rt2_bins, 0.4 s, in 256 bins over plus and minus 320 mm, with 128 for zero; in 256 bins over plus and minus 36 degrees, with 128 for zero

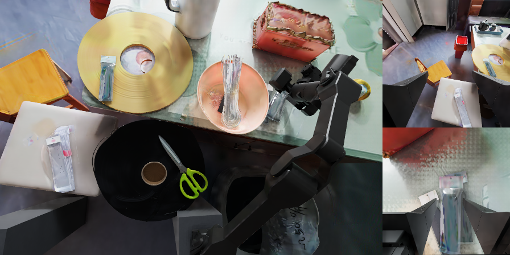R 477 -622 34, 36 -6 -93, -56 -81 -16, 52. L 351 314 287, 78 2 -63, 1 -100 -2, 86. Camera 230 -192 602, 20 -14 -97, -3 -99 14

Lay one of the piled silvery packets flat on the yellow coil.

0 128 128 127 128 129 129 188 128 128 128 128 128 128 0
